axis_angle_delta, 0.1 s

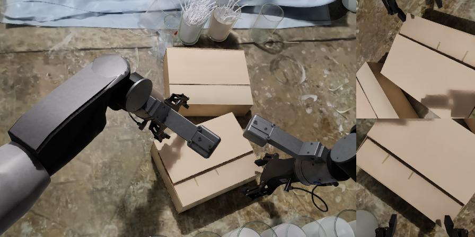R 350 -136 108, 18 30 -94, 78 -63 -5, 70. L 488 23 126, 15 -49 -86, -67 59 -45, 70. Camera 163 192 859, 40 -21 -89, -14 -97 17

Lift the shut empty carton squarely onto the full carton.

right position: 1.0 -1.2 0.1; rotation: -0.19 -0.41 0.89 5.8
left position: -1.1 0.6 0.0; rotation: -0.08 0.18 0.98 5.3; gripper: 6.9
